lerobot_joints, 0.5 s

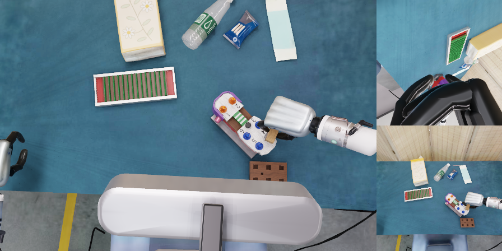R joints 56 -62 -7 -64 -130 63 41, 379 -215 157, -45 21 -87, 43 90 0, 21, tips -22 103 110, -42 121 137, -43 79 92, -54 79 74, -68 84 61. L joints -11 -69 8 -91 79 95 7, 320 420 187, 42 -61 -67, 88 9 47, 17, tips 29 97 114, 53 115 133, 49 78 87, 63 78 74, 72 83 55. Camera 209 1 1117, 19 1 -98, 3 -100 0
{"right_j1.pos": 55.8, "right_j2.pos": -62.2, "right_j3.pos": -7.5, "right_j4.pos": -64.4, "right_j5.pos": -129.6, "right_j6.pos": 63.3, "right_j7.pos": 40.6, "right_grip.pos": 21, "right_thumb_x.pos": -22.0, "right_thumb_y.pos": 103.1, "right_thumb_z.pos": 110.5, "right_index_x.pos": -41.5, "right_index_y.pos": 121.2, "right_index_z.pos": 137.0, "right_middle_x.pos": -42.7, "right_middle_y.pos": 79.3, "right_middle_z.pos": 92.5, "right_ring_x.pos": -54.3, "right_ring_y.pos": 78.9, "right_ring_z.pos": 74.2, "right_little_x.pos": -68.4, "right_little_y.pos": 84.2, "right_little_z.pos": 61.4, "left_j1.pos": -11.2, "left_j2.pos": -69.2, "left_j3.pos": 8.5, "left_j4.pos": -90.5, "left_j5.pos": 78.8, "left_j6.pos": 95.0, "left_j7.pos": 7.4, "left_grip.pos": 18, "left_thumb_x.pos": 28.5, "left_thumb_y.pos": 97.4, "left_thumb_z.pos": 114.4, "left_index_x.pos": 52.9, "left_index_y.pos": 115.2, "left_index_z.pos": 133.3, "left_middle_x.pos": 49.4, "left_middle_y.pos": 78.0, "left_middle_z.pos": 86.6, "left_ring_x.pos": 63.3, "left_ring_y.pos": 78.2, "left_ring_z.pos": 73.9, "left_little_x.pos": 72.2, "left_little_y.pos": 83.5, "left_little_z.pos": 54.6}

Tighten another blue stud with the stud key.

{"right_j1.pos": 55.8, "right_j2.pos": -62.2, "right_j3.pos": -7.5, "right_j4.pos": -64.6, "right_j5.pos": -129.7, "right_j6.pos": 63.3, "right_j7.pos": 40.4, "right_grip.pos": 0, "right_thumb_x.pos": -22.1, "right_thumb_y.pos": 103.0, "right_thumb_z.pos": 110.5, "right_index_x.pos": -41.5, "right_index_y.pos": 121.3, "right_index_z.pos": 137.0, "right_middle_x.pos": -42.7, "right_middle_y.pos": 79.3, "right_middle_z.pos": 92.4, "right_ring_x.pos": -54.2, "right_ring_y.pos": 78.9, "right_ring_z.pos": 74.1, "right_little_x.pos": -68.4, "right_little_y.pos": 84.2, "right_little_z.pos": 61.4, "left_j1.pos": -11.2, "left_j2.pos": -69.2, "left_j3.pos": 8.5, "left_j4.pos": -90.5, "left_j5.pos": 78.8, "left_j6.pos": 95.0, "left_j7.pos": 7.4, "left_grip.pos": 18, "left_thumb_x.pos": 28.1, "left_thumb_y.pos": 98.0, "left_thumb_z.pos": 113.5, "left_index_x.pos": 52.8, "left_index_y.pos": 114.4, "left_index_z.pos": 133.0, "left_middle_x.pos": 49.4, "left_middle_y.pos": 78.0, "left_middle_z.pos": 86.6, "left_ring_x.pos": 63.2, "left_ring_y.pos": 78.2, "left_ring_z.pos": 73.8, "left_little_x.pos": 72.2, "left_little_y.pos": 83.5, "left_little_z.pos": 54.6}
